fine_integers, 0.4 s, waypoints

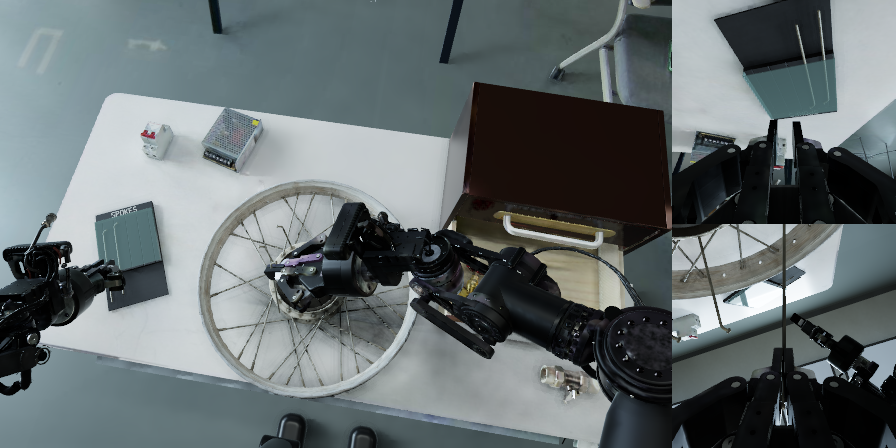R 335 125 242, -2 84 -55, -95 16 28, 3. L 320 447 128, 57 12 -81, -21 98 0, 16. Camera 155 -5 950, 36 7 -93, 18 -98 0
33498,12469,24194,-13919,19175,10596,258,31957,44738,12792,-2642,25108,816,1590

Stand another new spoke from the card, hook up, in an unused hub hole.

33271,13305,23637,-15843,17546,10257,0,31940,46371,9468,-4885,25338,1439,1588
